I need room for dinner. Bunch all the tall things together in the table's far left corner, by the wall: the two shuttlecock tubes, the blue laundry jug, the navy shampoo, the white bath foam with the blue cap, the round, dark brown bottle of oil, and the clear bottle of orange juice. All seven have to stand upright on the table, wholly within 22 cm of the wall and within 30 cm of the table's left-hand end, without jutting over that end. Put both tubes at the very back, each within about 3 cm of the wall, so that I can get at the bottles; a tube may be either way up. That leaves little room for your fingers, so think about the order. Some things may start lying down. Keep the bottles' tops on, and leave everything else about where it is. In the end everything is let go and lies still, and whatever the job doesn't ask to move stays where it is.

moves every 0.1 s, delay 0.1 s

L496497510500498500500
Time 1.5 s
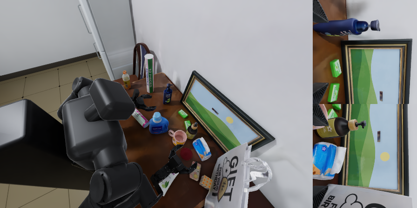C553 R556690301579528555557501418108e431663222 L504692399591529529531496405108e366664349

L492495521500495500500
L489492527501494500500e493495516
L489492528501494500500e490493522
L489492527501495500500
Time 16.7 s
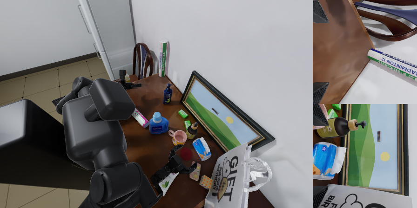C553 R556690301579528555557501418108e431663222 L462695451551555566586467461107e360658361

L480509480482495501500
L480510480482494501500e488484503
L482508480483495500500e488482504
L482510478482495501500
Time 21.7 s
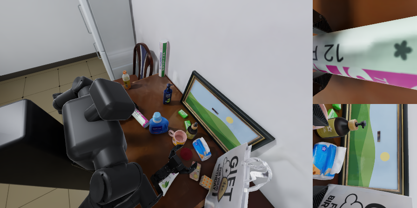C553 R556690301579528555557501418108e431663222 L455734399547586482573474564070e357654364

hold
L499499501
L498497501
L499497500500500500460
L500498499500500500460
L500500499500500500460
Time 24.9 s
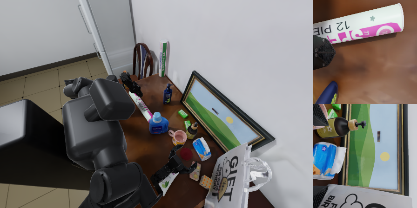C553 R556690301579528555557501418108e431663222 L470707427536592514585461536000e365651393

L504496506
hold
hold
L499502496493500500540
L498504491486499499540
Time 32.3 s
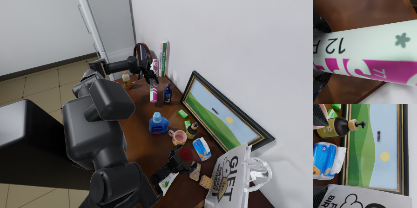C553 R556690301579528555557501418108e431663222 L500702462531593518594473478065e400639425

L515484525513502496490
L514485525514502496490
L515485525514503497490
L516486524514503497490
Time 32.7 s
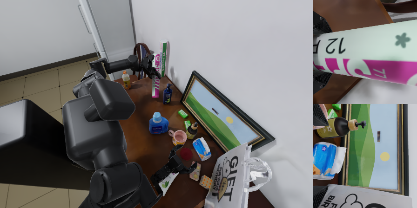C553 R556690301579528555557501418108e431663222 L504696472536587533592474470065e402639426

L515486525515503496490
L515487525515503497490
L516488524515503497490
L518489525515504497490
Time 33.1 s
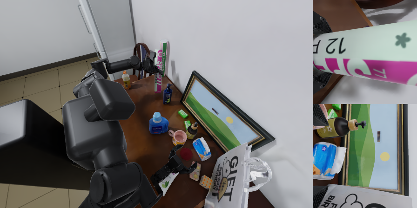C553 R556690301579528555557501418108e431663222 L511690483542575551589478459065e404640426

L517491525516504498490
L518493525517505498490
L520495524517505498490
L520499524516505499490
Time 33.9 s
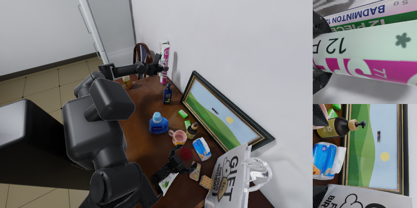C553 R556690301579528555557501418108e431663222 L527686503554543572581498441065e415646424

L512507522503500500490
L509506517
L508503514
L507503512
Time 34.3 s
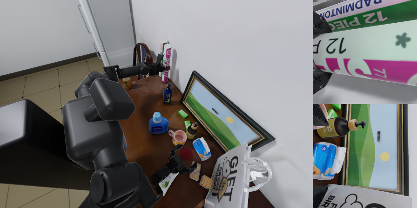C553 R556690301579528555557501418108e431663222 L531689511555540573580501440065e423647423

L506503510
L504502509
L503501506
L503501505
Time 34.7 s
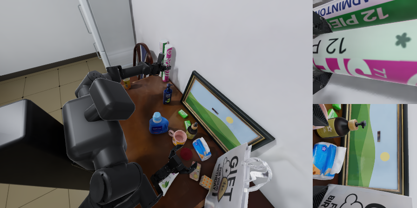C553 R556690301579528555557501418108e431663222 L533691515555540573580501440065e428647423

L504501506
L504501507
L504501507
L503500504
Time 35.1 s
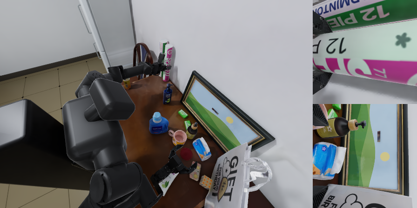C553 R556690301579528555557501418108e431663222 L534692517555540573580501440065e430647422

L501499501
hold
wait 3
L500502500
L500505500
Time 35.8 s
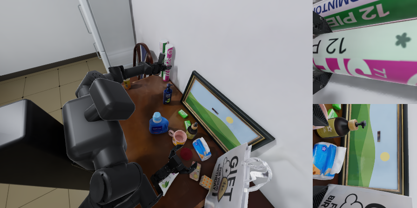C553 R556690301579528555557501418108e431663222 L535692517555540573580500440065e432647422

L499507499
L500507499
L500505499
L500500500
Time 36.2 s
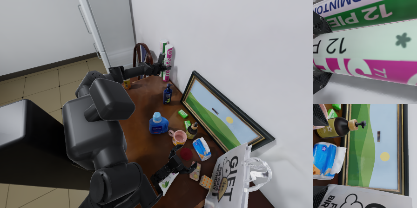C553 R556690301579528555557501418108e431663222 L535693517555539574580500440065e432648422

hold
hold
hold
hold
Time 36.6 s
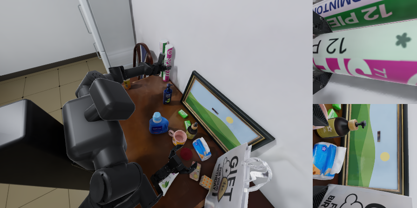C553 R556690301579528555557501418108e431663222 L535693517555540574580500440065e432648422

L500501500500500500514
L500501500500500500512
L500501500500500500510
hold
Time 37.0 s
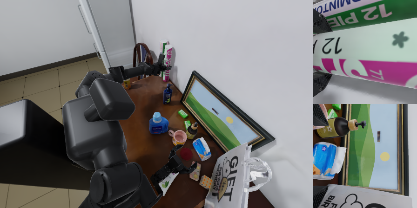C553 R556690301579528555557501418108e431663222 L535693517555540574580500440073e432648422

hold
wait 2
L494496492
L488492484
L484489478
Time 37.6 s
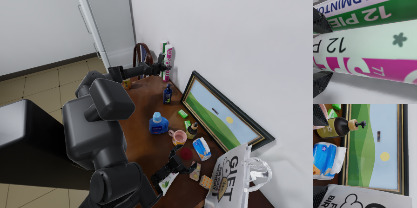C553 R556690301579528555557501418108e431663222 L534692516555540574580500440075e430648422

L483489475
L482490475501500500500
L480492476501499500500
L477499478501495500500
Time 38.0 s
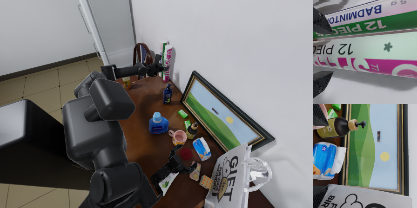C553 R556690301579528555557501418108e431663222 L526687507554539575581500441075e415647424

L474503481502492499500
L473510483502490499500
L472514487502487499500
L473516489502487499532e494520487
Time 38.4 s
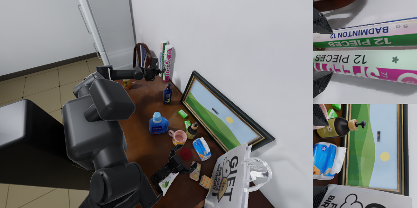C553 R556690301579528555557501418108e431663222 L517687501546536581587501451075e408647423

L474518489502488499532e496522485
L473519489501489499525
L474518487501491499510
L475516486501493499500
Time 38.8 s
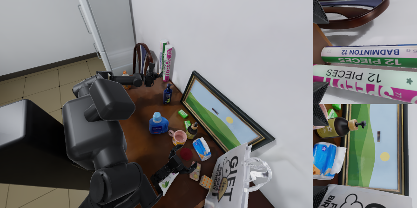C553 R556690301579528555557501418108e431663222 L504694497529532590595501469107e405655417

L475516484500495500500
L475515484500497500500
L475515484500498500500
L474515483
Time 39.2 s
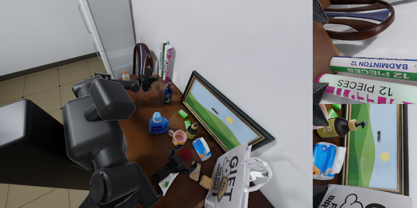C553 R556690301579528555557501418108e431663222 L494700491523531592597500476108e399656414

L475514482500499501500
L475514482
L476514481
L475514481e479499490
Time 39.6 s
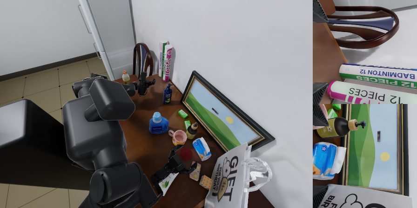C553 R556690301579528555557501418108e431663222 L484705484522531593597500477108e392656412

L475513481499501500500e479498490
L474513482
L474512483498501501500
L472511484
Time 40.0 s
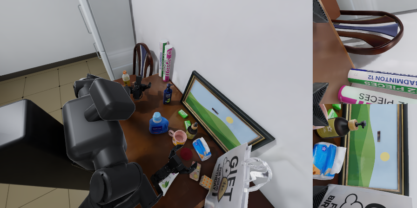C553 R556690301579528555557501418108e431663222 L475710477523532592597499476108e385654409

L471510486499499501500
L469509487498497501500e483494491
L469507489498497501500
L468505491498497500500
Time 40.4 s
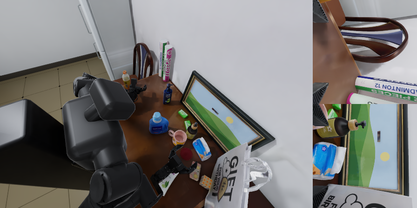C553 R556690301579528555557501418108e431663222 L463713472520534592598500478108e378651407

L468505492498496501500
L468504494498495501500
L468503495498495501500
L467501497498495501500e485490493
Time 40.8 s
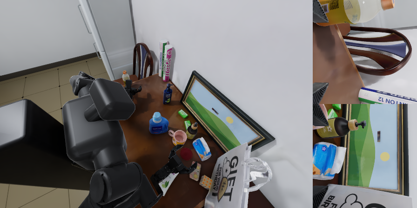C553 R556690301579528555557501418108e431663222 L452715470516536592599499484108e374647406

L467500498497494500500e484490491
L479500499498496500500
L483499500499496501500
L481498501499496500500
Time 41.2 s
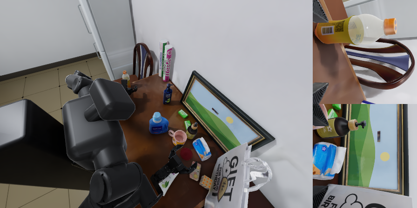C553 R556690301579528555557501418108e431663222 L441715469509539592600500491108e369643404

L481498501498496500500
L489499500
L492498500500498500500e494500493
L490499501500498500500e493501491
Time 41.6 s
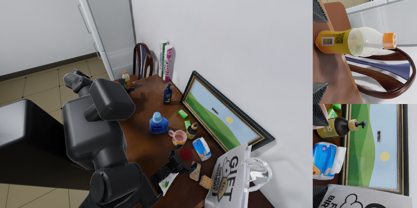C553 R556690301579528555557501418108e431663222 L434714470504540592600500496108e367640404

L490499501499498500500
L492499501499498500500
L493499500499498500500
L493498500
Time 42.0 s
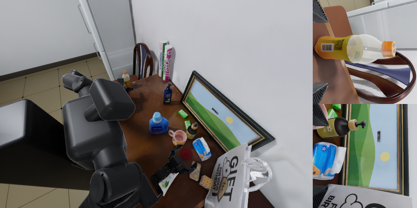C553 R556690301579528555557501418108e431663222 L430714471501541591600500499108e365640401

L493498500499498500500e494500493
L495499500e495502492
L498499500
hold
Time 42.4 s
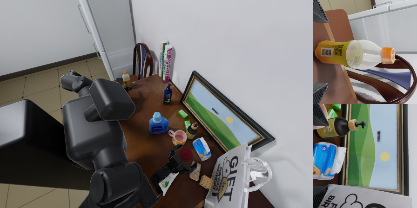C553 R556690301579528555557501418108e431663222 L428714471499542591600500501108e363640400

hold
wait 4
L500505511
L501509522
L500510529
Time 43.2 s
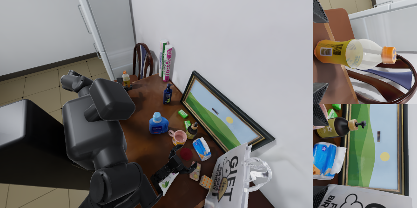C553 R556690301579528555557501418108e431663222 L428715473499542591600499501108e364640400

L501511529
L500510526
L499509524
L499507519501500500481
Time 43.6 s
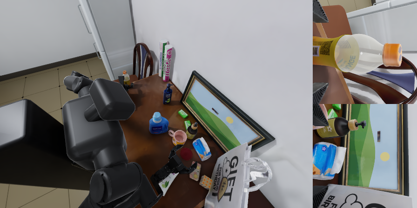C553 R556690301579528555557501418108e431663222 L428720484499542591600499501108e367643402

L499506514501499501481
L499503507500499501460
L500501503500500500460
L500500501500500500460e498502496
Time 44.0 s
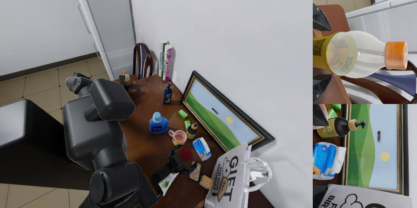C553 R556690301579528555557501418108e431663222 L428722488499542591600500501078e369646402

L499500501500500500460
L499500501500500500460
L499500500500500500460
L499500500500500500460
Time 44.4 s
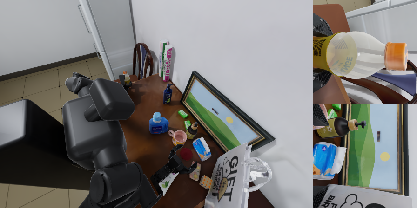C553 R556690301579528555557501418108e431663222 L428722488499542591600500501061e368646401

L499494500
L500488500
L502475501
L502466501
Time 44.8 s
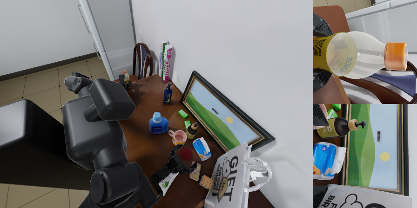C553 R556690301579528555557501418108e431663222 L427720488498542591600500502061e368644402

L502476501
L502491501
hold
L501498501
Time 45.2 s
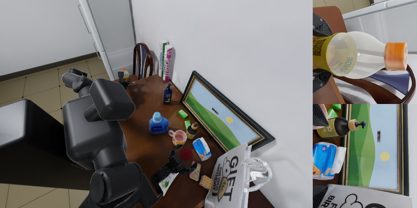C553 R556690301579528555557501418108e431663222 L427712488499542591600500501061e366638404

L501498501
L502498501
L502498500
hold
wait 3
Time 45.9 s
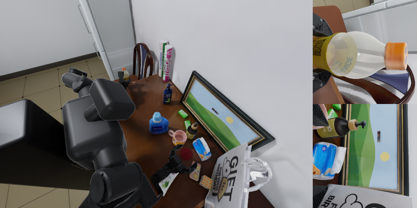C553 R556690301579528555557501418108e431663222 L428712488499542591600500501061e366638404

L510499504
L520499507501501500490
L528496511502502499490
L529497512502503500490
L531496513502504500490
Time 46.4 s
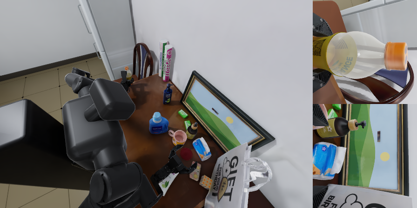C553 R556690301579528555557501418108e431663222 L434711490500541591600500500061e369640406

L531497513501505500490
L531497512500506499490
L530498512500506499490
L530499512500507500490e511510503
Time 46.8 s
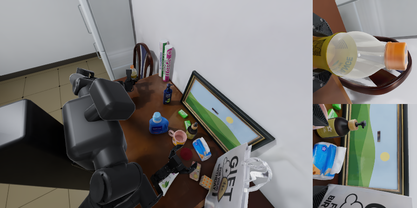C553 R556690301579528555557501418108e431663222 L448710495508540591600500491061e375643410

L530500513500507500490e511509503
L529499513500507499490
L530500512500508500490
L530500512500509500490
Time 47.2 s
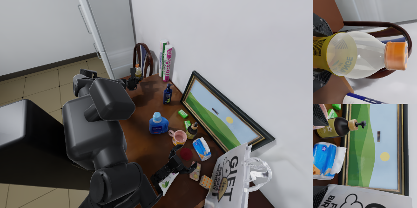C553 R556690301579528555557501418108e431663222 L461711500518541590598500480061e380646412

L530499513499510500490
L529499513500511500490
L529498514500512500490
L528500513500513500490
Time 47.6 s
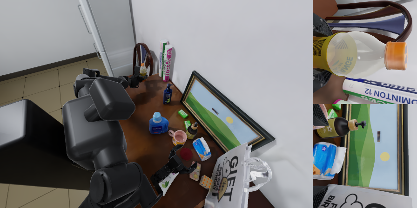C553 R556690301579528555557501418108e431663222 L473711504532541585593500464061e385646415

L529498514500514500490
L528499515500515500490
L528497516500517500490
L527498516501517500490
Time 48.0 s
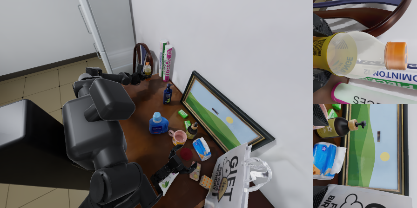C553 R556690301579528555557501418108e431663222 L486712508551542575583500444060e390647417

L527498516501517500490e522508504
L529501515500516499490
L528500515500513499490
L529502514500509499490
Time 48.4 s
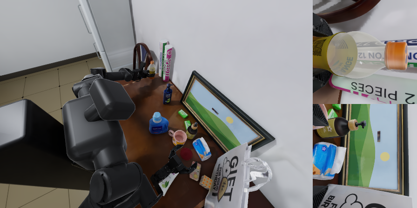C553 R556690301579528555557501418108e431663222 L497712513568542560565501424060e399649419

L530504512500506499490
L530507509
L526506507
L520504505
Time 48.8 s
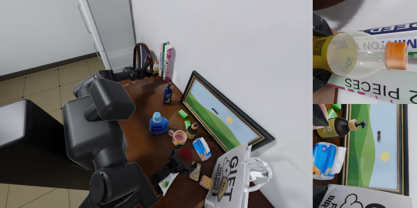C553 R556690301579528555557501418108e431663222 L507715516573542554559501419060e412653420

L516504504
L513505504
L512505502
L509503502
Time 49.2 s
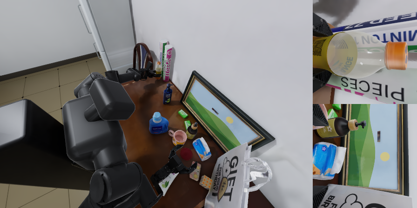C553 R556690301579528555557501418108e431663222 L514718518573542554559501420060e424654419

L506501501
L504502501
L503505500
L504506500
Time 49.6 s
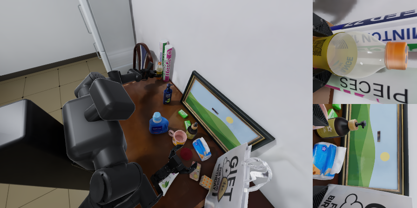C553 R556690301579528555557501418108e431663222 L515720519573542554560501420060e429654418

L503506500
L503502501
hold
L502499499
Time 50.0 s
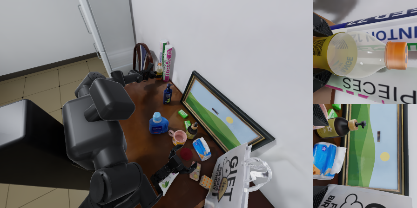C553 R556690301579528555557501418108e431663222 L516722519573542554560500420060e434654417

L502499499
hold
hold
hold
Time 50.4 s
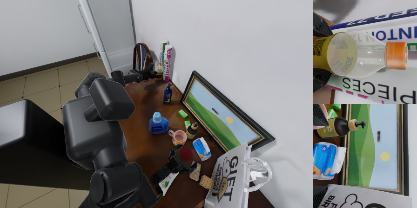C553 R556690301579528555557501418108e431663222 L516722519573542554560500420060e435654417

hold
hold
L500499500500500500514
L500499500500500500512
L499501500500500500510
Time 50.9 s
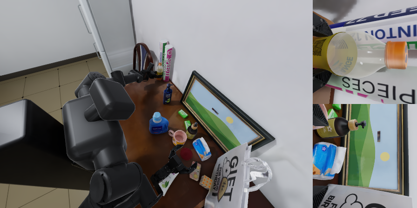C553 R556690301579528555557501418108e431663222 L517721518573542554559500420061e434654417

L498502500
L499503499
hold
hold
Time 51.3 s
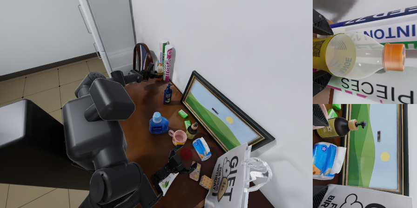C553 R556690301579528555557501418108e431663222 L517721519573541554559500420071e433654417

L491497494
L484492488
L477491482
L478492479
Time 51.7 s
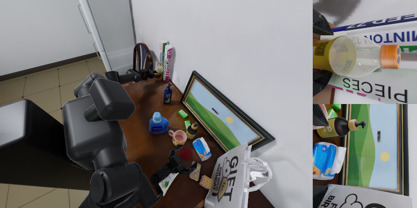C553 R556690301579528555557501418108e431663222 L512718516573541555560500420071e421655418

L477492478
L479492477
L485494472500502500500
L491495469501503500500
